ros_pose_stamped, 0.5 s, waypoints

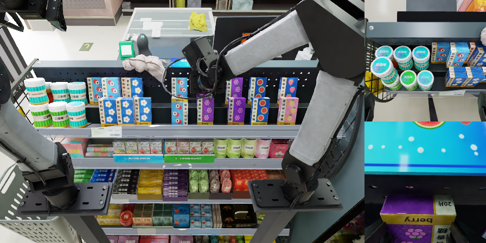R 354 -85 92, 75 -3 -66, -1 -100 2, 50. L 275 323 325, 50 0 -87, -1 -100 -1, 98. Camera -279 4 551, 71 -2 -70, -2 -100 0
right_pose: {position: {x: 0.3540, y: -0.0853, z: 0.0923}, orientation: {x: 0.911, y: -0.001, z: 0.412, w: 0.014}}
right_gripper: {position: 0.0498}
left_pose: {position: {x: 0.2746, y: 0.3234, z: 0.3246}, orientation: {x: -0.966, y: 0.006, z: -0.259, w: 0.002}}
left_gripper: {position: 0.0982}

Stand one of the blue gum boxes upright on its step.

right_pose: {position: {x: 0.3375, y: -0.0934, z: 0.1582}, orientation: {x: 0.897, y: -0.031, z: 0.441, w: 0.007}}
right_gripper: {position: 0.0449}
left_pose: {position: {x: 0.2746, y: 0.3233, z: 0.3249}, orientation: {x: -0.966, y: 0.006, z: -0.259, w: 0.002}}
